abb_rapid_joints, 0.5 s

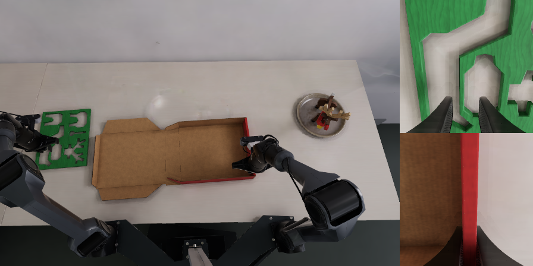R joints 14 96 -42 -1 43 20, 225 -212 33, -2 -1 -100, 5 -100 1, 8. L joints 39 125 -88 0 61 36, 318 566 46, -1 -1 -100, 6 -100 0, 25. Camera 7 -11 956, 37 -1 -93, -2 -100 0
T_ROB_R: MoveAbsJ [14.4,95.7,-41.7,-0.7,42.9,20.3], vmax, fine, tool0;
T_ROB_R: g_MoveTo 8.3;
T_ROB_L: MoveAbsJ [38.5,125.2,-87.6,0.4,60.6,35.8], vmax, fine, tool0;
T_ROB_L: g_MoveTo 24.5;

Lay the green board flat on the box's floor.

T_ROB_R: MoveAbsJ [14.2,96.0,-41.4,-0.8,42.4,20.2], vmax, fine, tool0;
T_ROB_R: g_MoveTo 0.0;
T_ROB_L: MoveAbsJ [39.0,126.2,-89.7,0.1,61.4,35.9], vmax, fine, tool0;
T_ROB_L: g_MoveTo 25.3;
